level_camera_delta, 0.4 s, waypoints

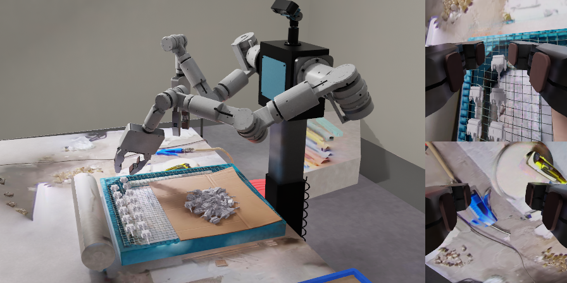R -159 765 2258, -2 100 -1, -36 -2 -93, 101. L -382 820 1884, -45 80 40, 88 33 33, 51. Camera 928, 0 34 94, 100 0 0

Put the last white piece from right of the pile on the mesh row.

R499499498500500500500 L527417510500500501539
